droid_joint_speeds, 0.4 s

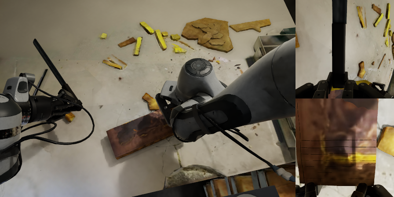R joints 9 12 10 -151 -4 161 -80, 392 -159 14, -3 1 -100, 98 21 -3, 61. L joints -9 -8 9 -153 -70 144 31, 459 215 156, 30 -57 -77, 36 -68 64, 25. Camera 147 21 772, 43 -8 -90, -19 -98 0

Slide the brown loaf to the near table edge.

[0.31, 0.05, 0.08, 0.08, -0.05, -0.05, 0.55, 0.31, 0.00, 0.00, 0.00, 0.00, 0.00, 0.00, 0.00, 1.00]
